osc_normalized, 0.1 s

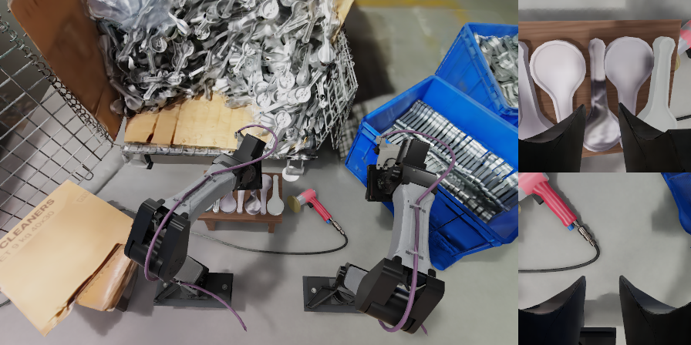R 248 -298 268, 48 0 -88, 1 -100 1, 32. L 302 63 209, 49 -13 -86, 2 -99 16, 32. Camera -126 28 1006, 51 2 -86, 3 -100 0

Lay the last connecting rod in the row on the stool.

[0.000, 0.000, 0.000, 0.000, 0.000, 0.000, 0.30, -0.027, 0.100, 0.102, 0.065, 0.076, -0.006, 0.28]
